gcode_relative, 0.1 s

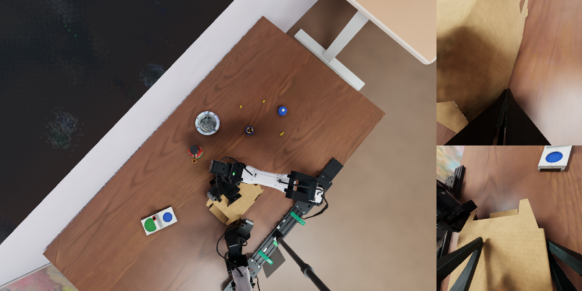R 312 39 96, -19 67 -72, 96 -3 -28, 91. L 178 67 14, 33 -60 -73, -94 -24 -23, 0. Camera 358 -5 1345, 10 -9 -99, -75 -66 -1

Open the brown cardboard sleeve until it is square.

T1 G91 G1 X-0.5 Y0.1 Z-0.3 A0.0 B0.0 C0.0 S90.9
